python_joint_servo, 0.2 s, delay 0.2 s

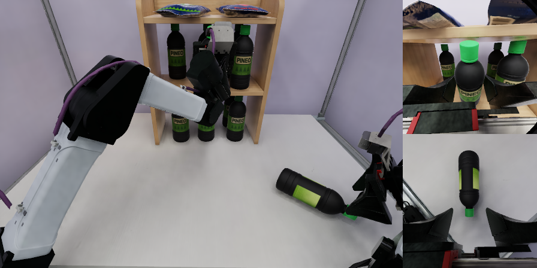R joints -49 76 41 -65 -50 -104, 185 -354 81, 50 59 -63, 77 -64 0, 87. L joints -44 132 99 72 -42 29, 523 -17 330, 88 9 47, 10 -99 0, 65. Camera -137 7 459, 84 0 -54, 0 -100 1
right.servo_j([-0.850, 1.333, 0.708, -1.138, -0.865, -1.814])
right.gripper.move(0.087)
left.servo_j([-0.765, 2.310, 1.726, 1.258, -0.734, 0.501])
left.gripper.move(0.065)

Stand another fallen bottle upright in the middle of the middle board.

left.servo_j([-0.745, 2.279, 1.824, 0.785, -0.834, 0.289])
left.gripper.move(0.025)
